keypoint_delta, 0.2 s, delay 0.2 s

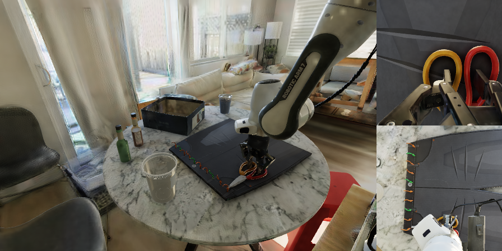R 243 486 565, 0 100 0, 58 0 -82, 37. Camera 515, -1 45 89, 100 3 0

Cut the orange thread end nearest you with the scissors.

R483499490501500492499500502
